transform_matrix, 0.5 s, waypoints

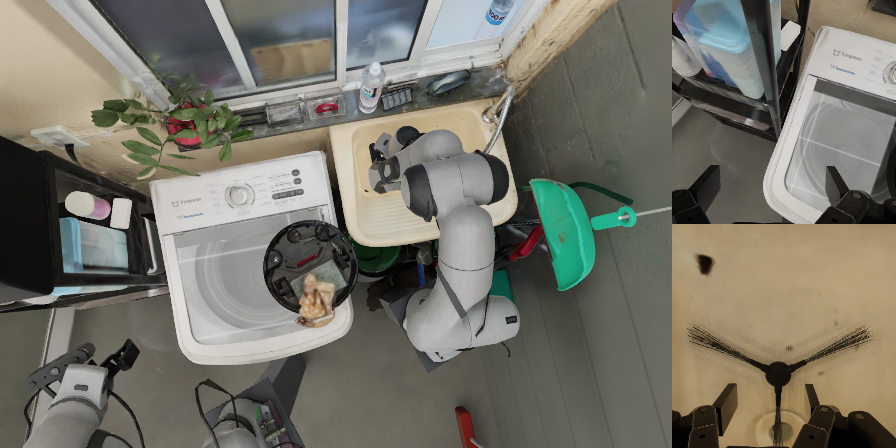R 480 -516 -156, -1 0 -100, 94 -34 -1, 60. L 342 385 383, 43 -1 -90, -1 -100 0, 88. Camera 232 -130 1311, 12 -7 -99, -50 -87 0
right matrix: 0.339 0.941 -0.010 0.480 0.941 -0.339 0.002 -0.516 -0.001 -0.010 -1.000 -0.156; gripper: 0.060
left matrix: 0.903 -0.010 0.430 0.342 -0.007 -1.000 -0.008 0.385 0.430 0.004 -0.903 0.383; gripper: 0.088

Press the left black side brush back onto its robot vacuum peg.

right matrix: 0.340 0.940 0.001 0.485 0.940 -0.340 -0.002 -0.517 -0.002 0.001 -1.000 -0.179
